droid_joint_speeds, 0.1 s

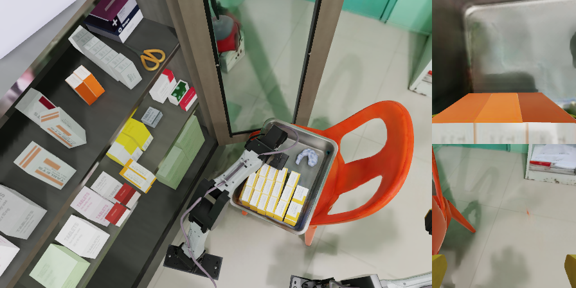R joints -64 91 94 -61 -49 -48, 275 -498 299, 84 3 -54, 2 -100 -3, 94. L joints -27 119 95 -45 -4 -7, 441 25 81, 37 -10 -92, -31 -95 -2, 82. Camera -19 -5 1251, 36 19 -91, 23 -97 -11

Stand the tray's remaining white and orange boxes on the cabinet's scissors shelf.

[0.00, 0.00, 0.00, 0.00, 0.00, 0.00, 0.00, 0.00, -0.20, 0.29, -0.26, -0.01, 0.00, 0.18]
